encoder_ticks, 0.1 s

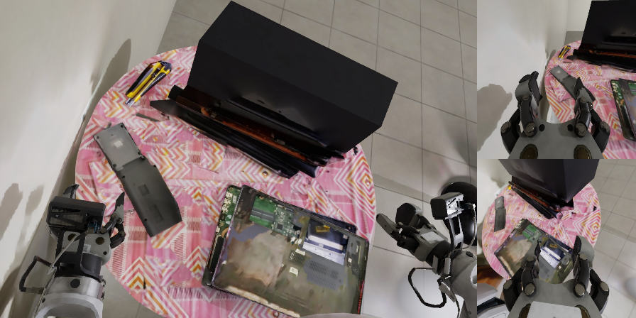R joints -118 -84 133 -134 -37 -34 59, 300 -345 193, 79 30 -53, 23 -95 -20, 65. L joints 128 -67 -88 -134 77 8 -8, 351 236 214, 96 -15 -24, -16 -99 -5, 64. Camera 151 201 868, 36 -29 -89, -11 -96 27
700,1087,3558,527,1626,1665,2718,65,3502,1290,1048,523,2920,2138,1953,64

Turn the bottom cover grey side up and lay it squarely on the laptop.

600,1029,3617,564,1755,1616,2703,34,3506,1296,1074,544,2981,2148,1995,38
